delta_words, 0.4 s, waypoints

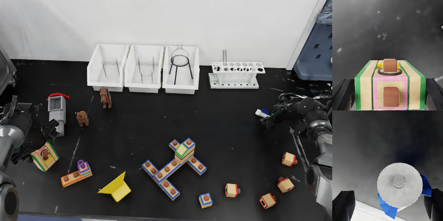R 408 730 602, -18 80 58, -75 27 -60, 65. L -399 659 397, -24 96 13, 51 1 86, 63. Camera 766, 0 76 65, 100 0 0

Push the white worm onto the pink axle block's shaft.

R left 10 down 1 away 3 ccw 1 tipleft 1 close 1 L right 0 close 41
